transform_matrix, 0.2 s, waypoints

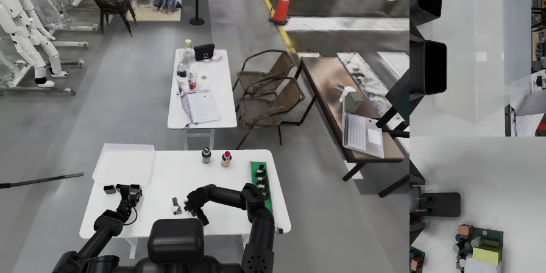R 424 -27 19, 25 14 -96, -46 89 1, 46. L 528 316 28, 86 -7 -51, -8 -100 0, 56. Camera -62 -56 1307, 62 -4 -78, -3 -100 3
right matrix: -0.853 -0.458 0.248 0.424 -0.437 0.889 0.138 -0.027 -0.284 0.010 -0.959 0.019; gripper: 0.046
left matrix: 0.510 -0.079 0.857 0.528 -0.038 -0.997 -0.069 0.316 0.859 0.003 -0.511 0.028; gripper: 0.056

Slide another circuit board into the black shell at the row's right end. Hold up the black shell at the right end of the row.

right matrix: -0.870 -0.434 0.235 0.427 -0.409 0.900 0.149 -0.029 -0.276 0.033 -0.961 0.042; gripper: 0.000
left matrix: 0.509 -0.106 0.855 0.519 -0.051 -0.994 -0.092 0.309 0.859 0.003 -0.511 0.044; gripper: 0.014
